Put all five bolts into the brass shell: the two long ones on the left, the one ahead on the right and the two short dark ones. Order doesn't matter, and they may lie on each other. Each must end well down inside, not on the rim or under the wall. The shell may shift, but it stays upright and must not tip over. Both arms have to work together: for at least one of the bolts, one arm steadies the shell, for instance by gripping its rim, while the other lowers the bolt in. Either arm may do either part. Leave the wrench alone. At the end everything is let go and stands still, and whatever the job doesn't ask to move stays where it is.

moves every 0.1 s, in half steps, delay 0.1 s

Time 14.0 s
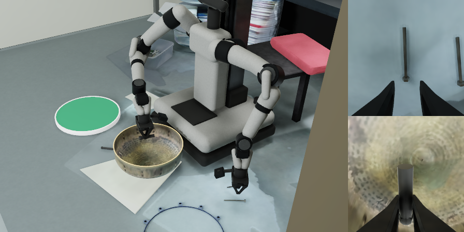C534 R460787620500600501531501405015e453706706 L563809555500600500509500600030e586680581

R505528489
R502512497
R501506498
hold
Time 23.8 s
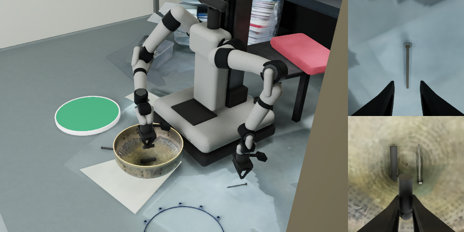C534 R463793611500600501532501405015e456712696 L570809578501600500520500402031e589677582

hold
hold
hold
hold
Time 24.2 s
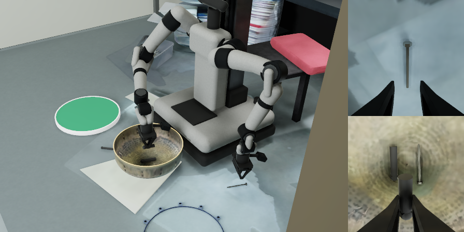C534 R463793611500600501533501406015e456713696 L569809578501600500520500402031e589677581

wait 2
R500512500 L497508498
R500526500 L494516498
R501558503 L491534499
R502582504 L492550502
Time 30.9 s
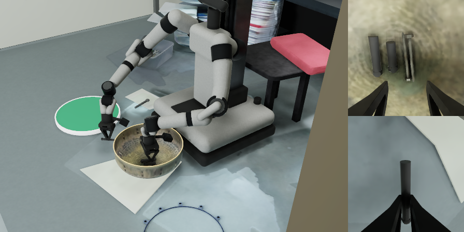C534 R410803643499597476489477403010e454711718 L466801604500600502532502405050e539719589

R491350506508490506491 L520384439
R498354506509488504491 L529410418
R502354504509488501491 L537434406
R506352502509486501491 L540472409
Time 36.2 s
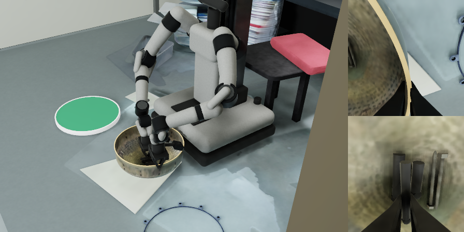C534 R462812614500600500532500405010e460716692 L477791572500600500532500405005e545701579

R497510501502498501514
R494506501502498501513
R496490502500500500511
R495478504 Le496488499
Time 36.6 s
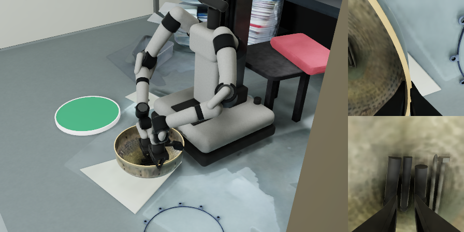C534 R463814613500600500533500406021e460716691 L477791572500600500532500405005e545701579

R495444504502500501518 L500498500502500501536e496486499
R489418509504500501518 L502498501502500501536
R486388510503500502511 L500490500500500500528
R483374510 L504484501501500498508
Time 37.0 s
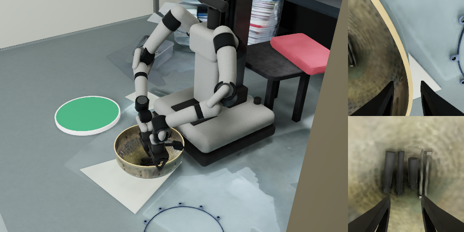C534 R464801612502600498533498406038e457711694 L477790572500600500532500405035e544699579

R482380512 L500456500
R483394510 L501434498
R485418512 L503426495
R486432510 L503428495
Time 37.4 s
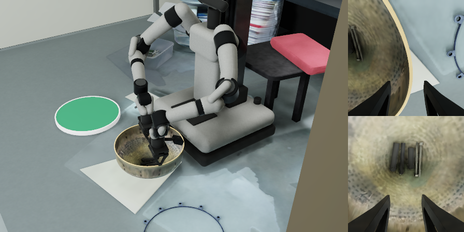C534 R463779612501600499534498406038e452701699 L477781573500600501533501405039e545694578

R489456509 L504450498
R489472509 L504470498
R492490509 L506488499
R493496510 L508500503
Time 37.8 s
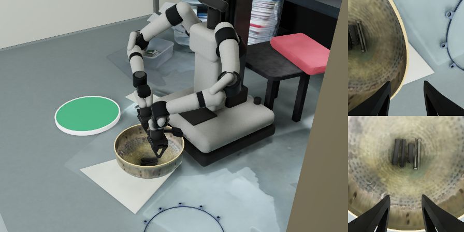C534 R463771612501600499534498406038e451696700 L476772572499600500533500405039e547687577

R492500509 L506504502
R493500507 L505504503
R493500507 L505504503
R493500507 L505504503
R494500506
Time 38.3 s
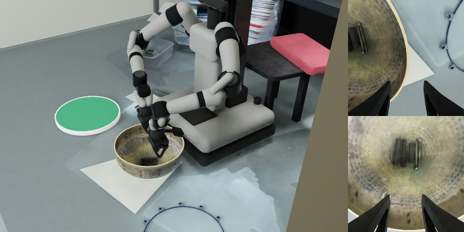C534 R463770613501600499533499406038e451696701 L477772572500600500532500405039e547687577

R495500504
hold
hold
hold
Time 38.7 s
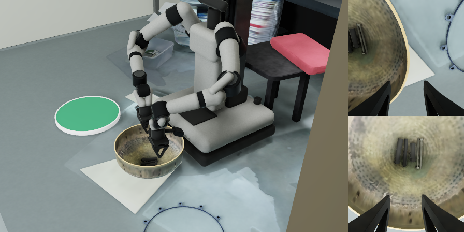C534 R462770613500600500533500406038e451696701 L477772572500600500532500405039e547687577

hold
hold
hold
hold
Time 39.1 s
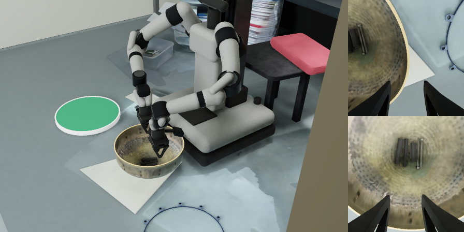C534 R462770613500600500533500406038e451696701 L477772572500600500532500405039e547687577

hold
hold
hold
hold
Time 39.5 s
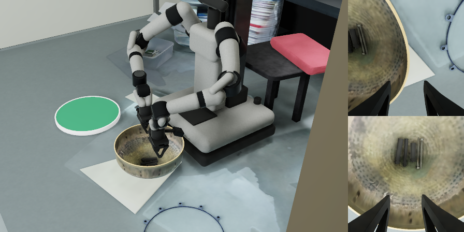C534 R462770613500600500533500406038e451696701 L477772572500600500532500405039e547687577

hold
hold
hold
hold
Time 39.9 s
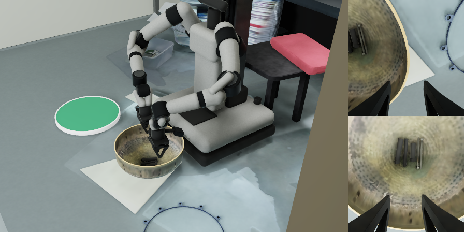C534 R462770613500600500533500406038e451696701 L477772572500600500532500405039e547687577

done
